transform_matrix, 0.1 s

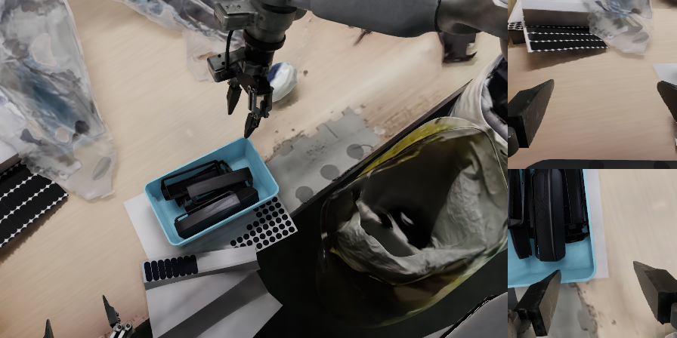R 543 -198 98, -16 40 -90, 97 -12 -22, 67. L 410 203 108, 94 -17 -30, -18 -98 -1, 88. Camera 133 59 961, 33 -24 -91, -58 -81 0
right matrix: 0.199 0.967 -0.157 0.543 0.909 -0.123 0.398 -0.198 0.365 -0.222 -0.904 0.098; gripper: 0.067
left matrix: 0.297 -0.183 0.937 0.410 -0.064 -0.983 -0.172 0.203 0.953 -0.009 -0.303 0.108; gripper: 0.088

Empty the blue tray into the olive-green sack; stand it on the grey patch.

right matrix: 0.196 0.968 -0.158 0.541 0.910 -0.119 0.398 -0.197 0.367 -0.222 -0.903 0.096; gripper: 0.064
